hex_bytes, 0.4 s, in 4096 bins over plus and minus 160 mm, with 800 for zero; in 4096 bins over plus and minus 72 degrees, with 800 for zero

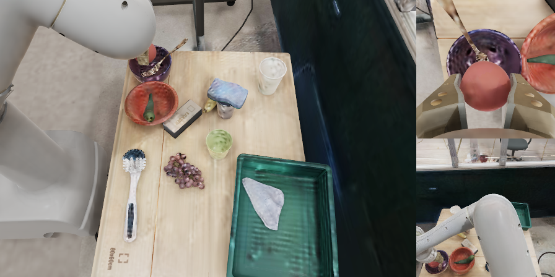R -199 736 686, 0 100 0, -2 0 -100, 71. Camera 853, 0 89 45, 100 0 0

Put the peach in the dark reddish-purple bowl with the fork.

7F7809A31800800800C99
